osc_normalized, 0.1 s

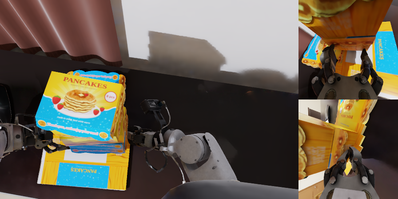R 367 166 62, 13 84 -52, 35 -53 -77, 0. L 340 345 63, 30 -87 -39, -95 -25 -17, 75. Camera 171 68 1066, 31 5 -95, 16 -99 0

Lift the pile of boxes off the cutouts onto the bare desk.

[-0.008, -0.058, 0.004, 0.001, -0.009, -0.011, 0.97, -0.001, -0.057, 0.002, 0.007, -0.008, -0.012, -0.24]
